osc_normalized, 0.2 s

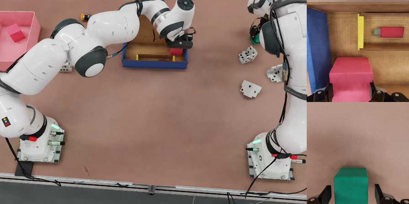R 621 -532 41, -1 0 -100, 41 -91 0, 73. L 516 -82 57, 14 1 -99, -4 100 0, 56. Camera -302 3 1166, 39 1 -92, 7 -100 2

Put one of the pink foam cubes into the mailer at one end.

[0.000, 0.000, 0.000, 0.000, 0.000, 0.000, -0.55, -0.007, 0.006, 0.010, 0.000, 0.000, 0.000, 0.51]
